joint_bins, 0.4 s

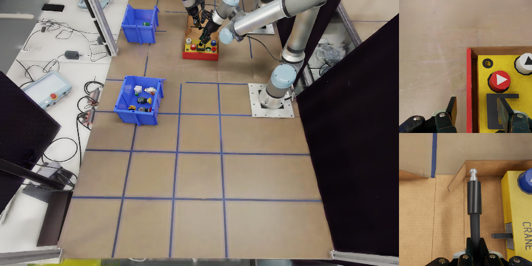R joints 96 -72 103 -98 -87 188, 438 -176 95, -39 2 -92, 3 100 1, 10. L joints -122 -99 -125 -19 105 -26, 434 22 137, 50 -1 -87, -4 -100 -1, 51. Camera 465 1133 1020, -3 -46 -89, -100 -1 3

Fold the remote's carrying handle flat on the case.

128 133 134 117 128 128 0 128 128 128 128 128 128 148
